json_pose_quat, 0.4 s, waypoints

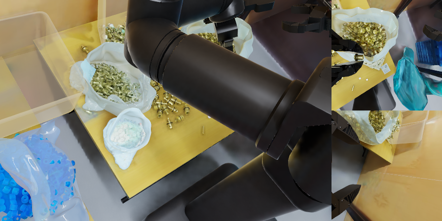R 376 -450 192, 77 29 -56, 36 -93 1, 94. L 343 -129 209, -20 -42 -89, -90 44 -1, 18. Camera 51 522 884, 26 -46 -85, -56 -79 25
{"right": {"position": [0.376, -0.450, 0.192], "rotation": [0.081, -0.869, -0.163, -0.461], "gripper": 0.094}, "left": {"position": [0.343, -0.129, 0.209], "rotation": [0.201, 0.512, -0.825, 0.129], "gripper": 0.018}}

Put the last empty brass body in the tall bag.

{"left": {"position": [0.376, -0.178, 0.198], "rotation": [0.198, 0.668, -0.691, 0.192], "gripper": 0.005}}
